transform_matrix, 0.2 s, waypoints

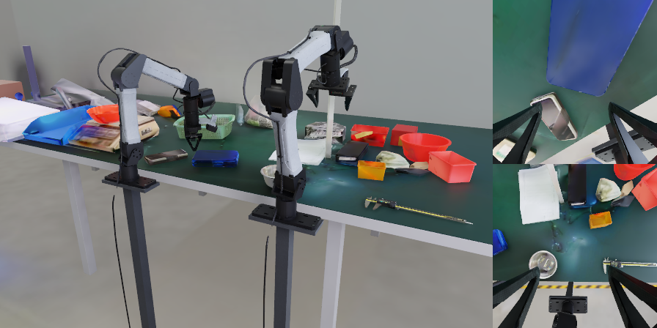R 273 -352 299, 45 3 -89, 2 -100 -2, 98. L 276 212 89, 10 5 -99, -78 -62 -11, 98. Camera -938 -675 559, 83 44 -36, 46 -89 -1
right matrix: 0.895 0.017 0.446 0.273 0.006 -1.000 0.026 -0.352 0.446 -0.021 -0.895 0.299; gripper: 0.098
left matrix: 0.617 -0.781 0.101 0.276 -0.787 -0.615 0.049 0.212 0.024 -0.110 -0.994 0.089; gripper: 0.098

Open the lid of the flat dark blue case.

right matrix: 0.895 0.018 0.446 0.273 0.006 -1.000 0.026 -0.352 0.447 -0.021 -0.895 0.299
left matrix: 0.539 -0.829 0.146 0.281 -0.842 -0.531 0.095 0.174 -0.001 -0.174 -0.985 0.089
